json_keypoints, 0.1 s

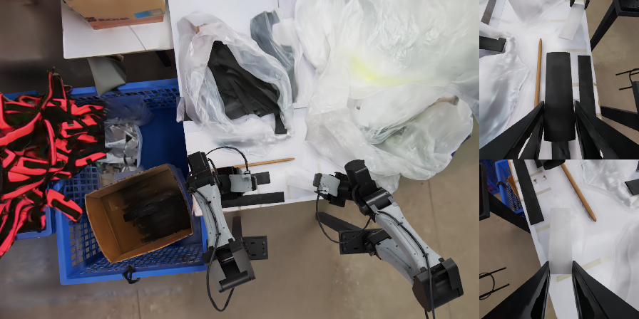R 199 -55 827, 11 59 -80, 96 -28 -8, 34. L 234 196 845, 4 -64 -77, -100 -8 2, 44. Camera 258 215 2019, 4 -1 -100, -6 -100 1
{"right": {"points": [186.1, -126.0, 922.6, 173.1, -47.4, 828.9, 224.6, -62.6, 824.5]}, "left": {"points": [229.8, 272.6, 937.3, 202.5, 193.3, 845.7, 266.1, 198.2, 844.8]}}

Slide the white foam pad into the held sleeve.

{"right": {"points": [198.9, -119.3, 938.9, 190.4, -39.3, 846.6, 237.9, -50.1, 845.8]}, "left": {"points": [233.6, 263.2, 938.3, 208.9, 185.4, 846.5, 261.1, 186.8, 846.2]}}
